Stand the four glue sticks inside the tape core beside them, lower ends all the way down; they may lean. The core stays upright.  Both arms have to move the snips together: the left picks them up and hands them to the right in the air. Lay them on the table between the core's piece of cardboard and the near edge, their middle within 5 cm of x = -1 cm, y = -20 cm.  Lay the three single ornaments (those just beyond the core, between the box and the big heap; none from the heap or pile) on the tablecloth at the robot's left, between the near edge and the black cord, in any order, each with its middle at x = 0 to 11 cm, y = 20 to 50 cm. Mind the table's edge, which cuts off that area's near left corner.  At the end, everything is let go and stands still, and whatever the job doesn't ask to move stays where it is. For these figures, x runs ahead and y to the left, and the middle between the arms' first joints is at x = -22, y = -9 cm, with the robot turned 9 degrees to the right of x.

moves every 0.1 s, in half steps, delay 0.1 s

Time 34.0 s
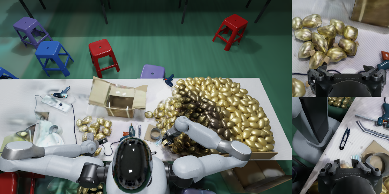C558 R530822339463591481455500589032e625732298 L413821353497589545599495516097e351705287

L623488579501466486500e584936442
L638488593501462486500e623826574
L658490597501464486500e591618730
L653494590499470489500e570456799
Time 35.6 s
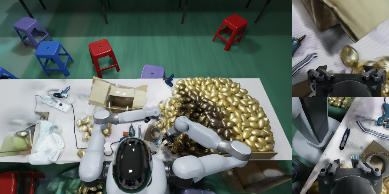C558 R530822339463591481455500589032e625732298 L506830406488593535560479577097e425747357

L500534538
L495518519
L499504504e505492504
L504498501e502490504
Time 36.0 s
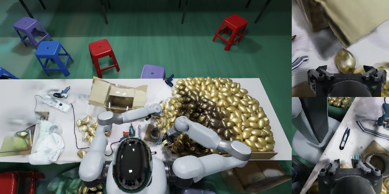C558 R530822339463591481455500589032e625732298 L505835410487593534559480578097e429750357

L502496504
L502496504
L500496503
hold
hold
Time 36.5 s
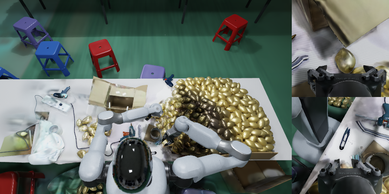C558 R530822339463591481455500589032e625732298 L506835411487593534559479578097e430749357

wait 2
L498522509
L495542519
L488556519
L487556520
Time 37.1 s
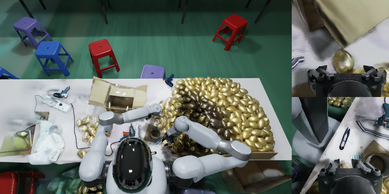C558 R530822339463591481455500589032e625732298 L505841415488593535559478578097e431751356

L489552517
L490548513
L493540509
L492534507
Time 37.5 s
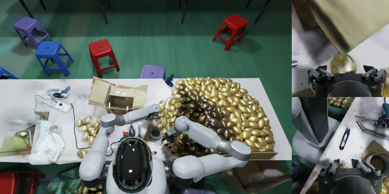C558 R530822339463591481455500589032e625732298 L504849418487593535559479578097e433755354

L495520503
L497510498
L502504497
L502504497
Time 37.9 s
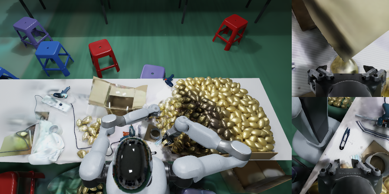C558 R530822339463591481455500589032e625732298 L503851419487593535559479578097e434756353

L501504496
L500504497
L500504497
hold
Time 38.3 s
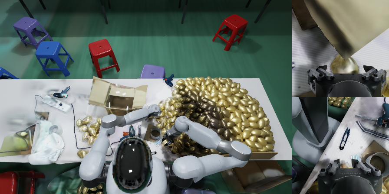C558 R530822339463591481455500589032e625732298 L503852419487593535559479578097e434757353

hold
L500504500
L500506500
L500508500
L498510499
L500500500
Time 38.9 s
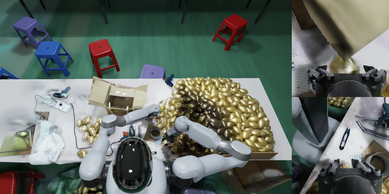C558 R530822339463591481455500589032e625732298 L503852419487593535559479578098e434757353

L500500500
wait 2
L500496500
L500492500
L500492500500500500460
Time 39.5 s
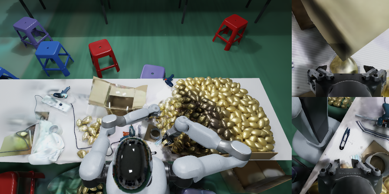C558 R530822339463591481455500589032e625732298 L503852419487593534559479578097e434757353

L500494503501500498460
L498496503500500500460
L496500502502500501468
L497500500502500501469
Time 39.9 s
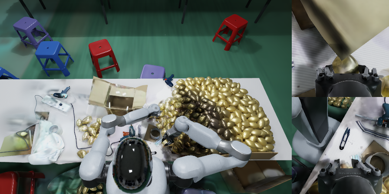C558 R530822339463591481455500589032e625732298 L504851419488593535559479578068e434756353

L497500500500500500469
L497500500500500500469
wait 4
L499476479
L499454456
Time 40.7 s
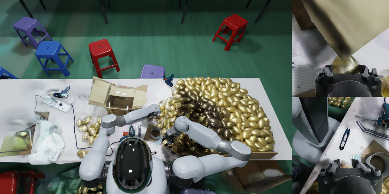C558 R530822339463591481455500589031e625732298 L502850417487593534558479579068e431755354

L496430431500506500490
L487418410500512500490
L457430410501524498490
L435446411501536498490
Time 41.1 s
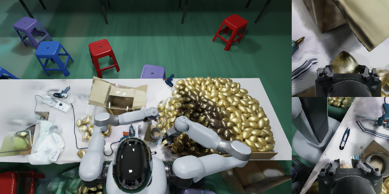C558 R530822339463591481455500589032e625732298 L498838404488593535562480576068e419750355

L415460410500538500490
L421458410500538497490e368476454
L420458411500538497490e369472443
L420460411500538497490
